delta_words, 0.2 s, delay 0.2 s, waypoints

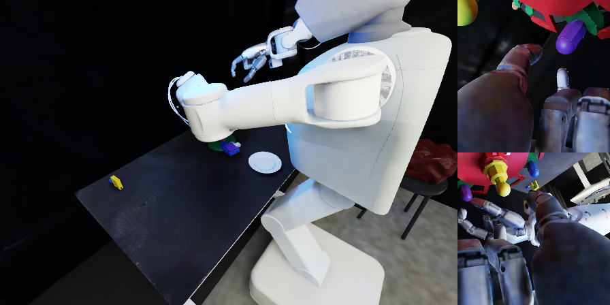R 51 302 904, -42 86 -30, 78 17 -61, 45, tips -51 -67 203, -49 -124 203, -26 -75 100, -5 -78 93, 13 -85 83. L -103 396 943, 44 72 54, -77 -1 64, 32, tips -45 75 197, -44 115 197, -25 77 99, -4 79 94, 15 84 84. Camera 622, 0 62 79, 100 0 0

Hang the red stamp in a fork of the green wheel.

R right 36 down 153 away 195 tipaway 23 cw 2 tipright 15 open 1m500500500l500500500 L down 1 tipaway 0 open 2i500500500l500500500
